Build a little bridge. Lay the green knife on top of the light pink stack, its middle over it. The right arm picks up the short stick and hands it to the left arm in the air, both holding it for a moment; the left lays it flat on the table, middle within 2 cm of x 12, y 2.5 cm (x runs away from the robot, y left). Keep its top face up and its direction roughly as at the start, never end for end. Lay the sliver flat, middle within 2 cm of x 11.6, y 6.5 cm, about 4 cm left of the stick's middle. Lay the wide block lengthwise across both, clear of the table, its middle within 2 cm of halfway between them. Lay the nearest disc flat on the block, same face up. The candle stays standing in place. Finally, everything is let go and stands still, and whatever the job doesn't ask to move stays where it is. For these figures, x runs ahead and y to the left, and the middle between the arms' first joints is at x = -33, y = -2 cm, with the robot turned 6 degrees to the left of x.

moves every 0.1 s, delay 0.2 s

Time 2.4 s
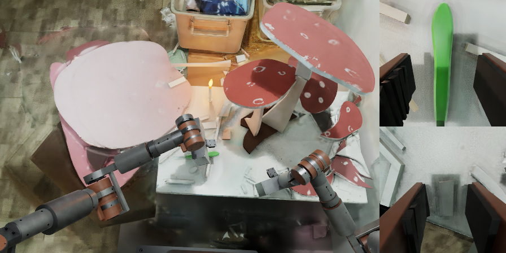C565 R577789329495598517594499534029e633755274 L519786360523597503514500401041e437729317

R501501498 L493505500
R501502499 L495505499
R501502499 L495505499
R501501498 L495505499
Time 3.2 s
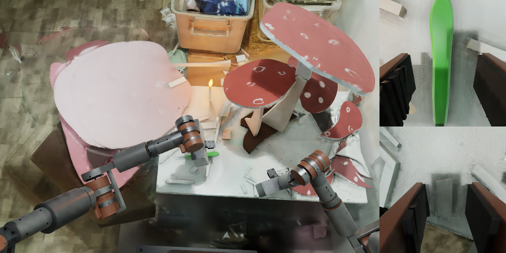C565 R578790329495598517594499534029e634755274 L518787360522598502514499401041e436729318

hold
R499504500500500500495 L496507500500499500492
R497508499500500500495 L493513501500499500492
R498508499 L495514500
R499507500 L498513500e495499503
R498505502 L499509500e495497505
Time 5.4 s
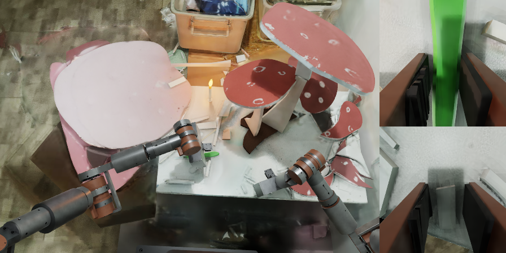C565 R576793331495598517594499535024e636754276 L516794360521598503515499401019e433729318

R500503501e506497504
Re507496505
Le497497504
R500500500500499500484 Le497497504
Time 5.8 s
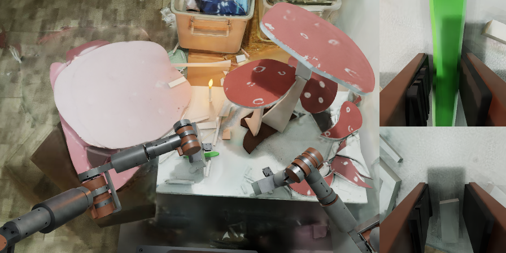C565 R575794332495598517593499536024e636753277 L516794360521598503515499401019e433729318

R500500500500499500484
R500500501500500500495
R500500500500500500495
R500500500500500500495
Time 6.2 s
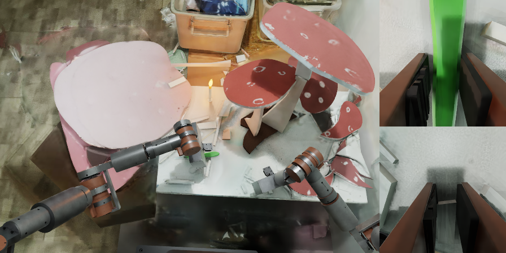C565 R576794332495598517593498536014e637752278 L516794360522598503514500401019e432729319

R500500500500500500504
R500492500 L500491500
R500484500 L500481500
R487473504 L489470508
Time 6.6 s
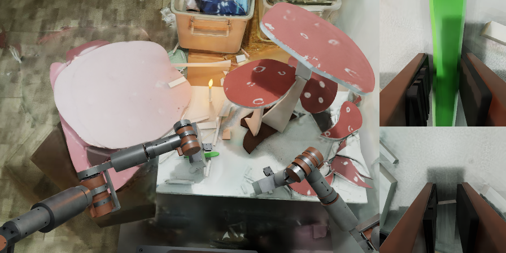C565 R576794332495599516593499536014e635752279 L516794360521598502515499401019e431728320

R475465508 L477461516
R457473514501503501500 L462469526
R446485517501507501500 L452480533
R442488516500516500500 L447490535502497500490
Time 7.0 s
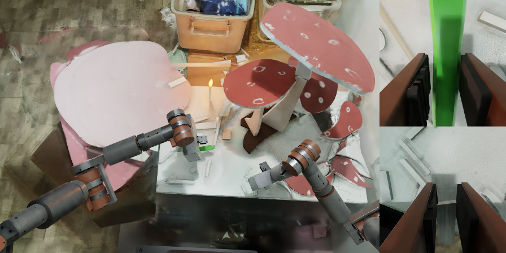C565 R568783334495599516593499535014e627750285 L509782364521598502514499401019e427726324

R442487516500524500500 L447495535503496499490
R441486515501532501500 L446499535503497499490
R443485515501537501500 L446501535503497499490
R453487511500532501500 L447501534504497499490e471501498
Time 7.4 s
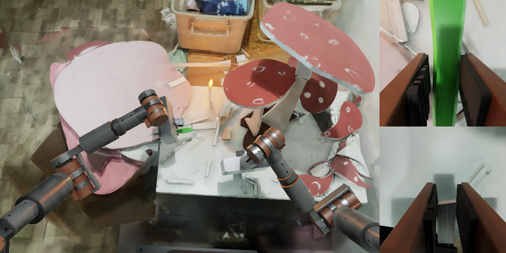C565 R543778343502598518600498498014e598744292 L485777382522597506518502402019e410724328

R459489509500528501500 L446500534504496499490e473500497
R472493507500519500500e474477510 L447501533503496499490
R483494503500511500500e491483514 L449501533503497500490
R494496504501506500500 L458509526502497500490
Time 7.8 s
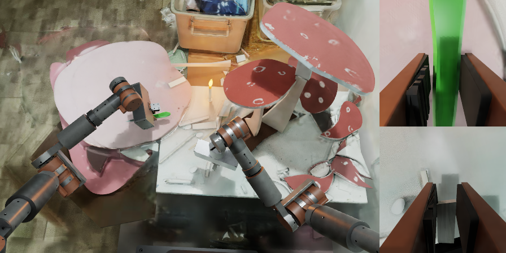C565 R528775348508598516592499460014e577736292 L466778395524596512522507403019e399723329

R498499501 L470517519502498499490
L485518509
Re508496511 L495517502
Re510495514 L499512500
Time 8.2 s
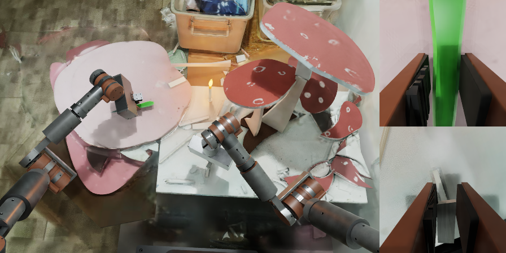C565 R525774349510598516588499453014e576732296 L451783407524596516525510404019e392722329

R502499503 L500507499
L501503500500500500514
L500501500500500500511
Re507495510
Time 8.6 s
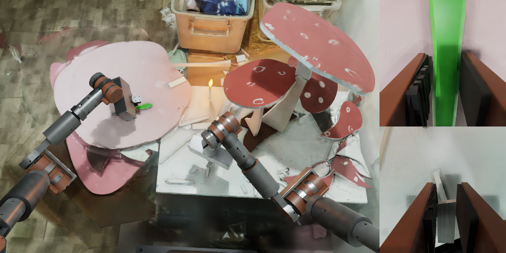C565 R525773349510598516588499453014e578732298 L450786407524596516526510404026e391723328

Re506496509
hold
hold
hold
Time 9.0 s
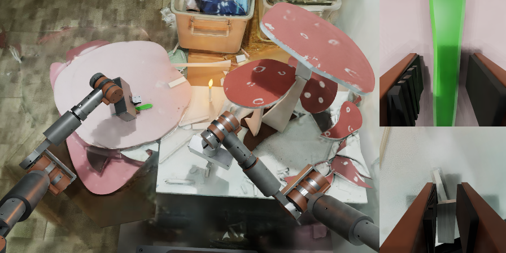C565 R525774349510598516588499453014e579731300 L450786407524596516526510404030e392723328

hold
hold
hold
hold
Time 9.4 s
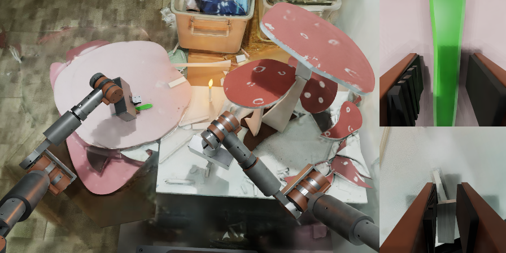C565 R525774349510598516588499453014e579731300 L450786407524596516525510404030e392723328

L501490500
L501480500
L509473486503513504507
L518465473506527508507
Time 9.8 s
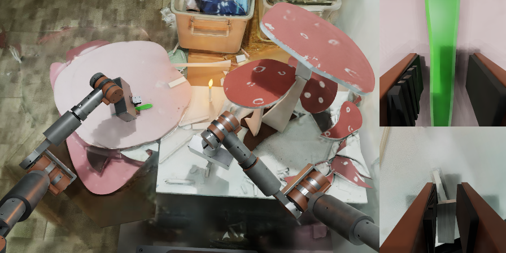C565 R525774349510598516588499453014e579731300 L451783406524596516525509404030e391722328

L526476462509537510500
L529487456510543511500
L530492452510544512500
L531492453511544513500e505505499
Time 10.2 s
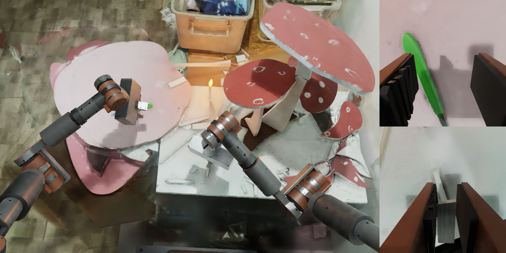C565 R525774349510598516588499453014e579731300 L459772394521596517480521404037e389721329

L531492453510545513500e511507499
L532491452510545512500
L532491452510544512500
L532491453510544512500e524509498
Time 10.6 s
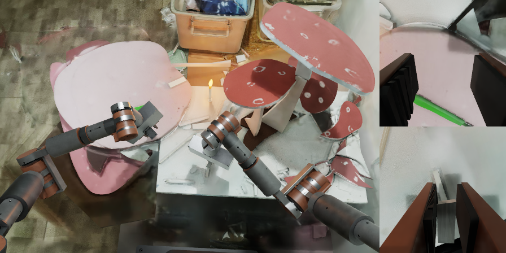C565 R525774349510598516588499453014e579731300 L471769373515596522421525443037e391722329

L533490453510545512500e530514495
L536491451509544511500
L543491456509537509500
L549492461507530508500e564534470
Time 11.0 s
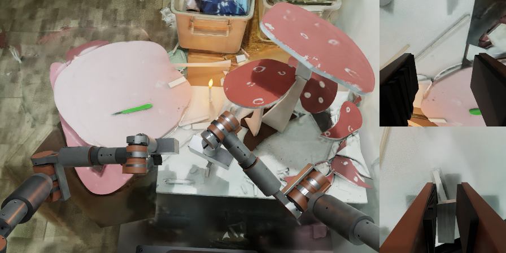C565 R525774349510598516588499453014e579731300 L485765348515595528402510518037e404726326

L559495465503518504500e572529466
L563497473501507501500
L550502487
L539508497e535505480
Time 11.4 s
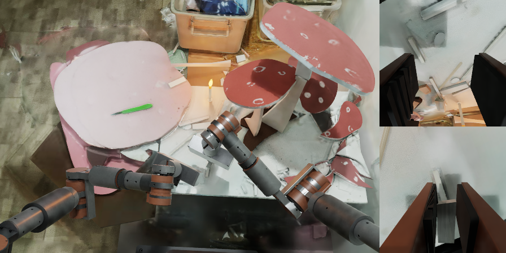C565 R525774349510598516588499453014e579731300 L507763334516594531411500546037e426733317

L521513505e519509481
L510515506
L503511508
L502506505e504507490
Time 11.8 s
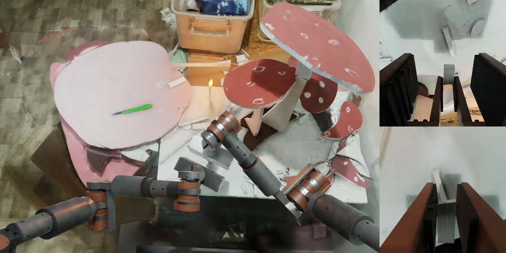C565 R525774349510598516588499453014e579731300 L519767334517593532412500548037e438735311

L501502502e504507489
L501501499
hold
hold
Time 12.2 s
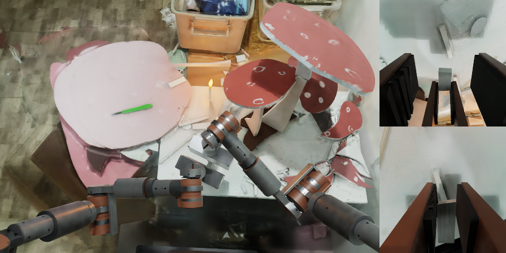C565 R525774349510598516588499453014e579731300 L519769336517593532412500547037e438737309

hold
L501506502500500500489
L501513504500500500489
L501514505
L502513506e502508489
